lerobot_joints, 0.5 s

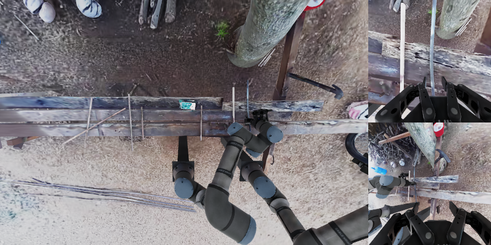R joints -138 -85 -87 -103 119 -53, 288 -575 400, 32 38 -87, 12 -93 -36, 88. L joints -127 -115 -105 -46 94 -47, 409 -199 36, 10 1 -99, 17 -98 0, 47. Camera 618 251 1147, -21 -1 -98, -1 -100 1
{"right_j1.pos": -137.9, "right_j2.pos": -85.2, "right_j3.pos": -86.5, "right_j4.pos": -102.9, "right_j5.pos": 119.2, "right_j6.pos": -53.1, "right_grip.pos": 100, "left_j1.pos": -126.8, "left_j2.pos": -114.8, "left_j3.pos": -105.4, "left_j4.pos": -45.9, "left_j5.pos": 93.8, "left_j6.pos": -47.1, "left_grip.pos": 54}

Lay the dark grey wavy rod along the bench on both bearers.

{"right_j1.pos": -137.9, "right_j2.pos": -85.2, "right_j3.pos": -86.5, "right_j4.pos": -102.9, "right_j5.pos": 119.2, "right_j6.pos": -53.1, "right_grip.pos": 100, "left_j1.pos": -126.7, "left_j2.pos": -116.1, "left_j3.pos": -105.9, "left_j4.pos": -44.3, "left_j5.pos": 93.8, "left_j6.pos": -47.0, "left_grip.pos": 53}
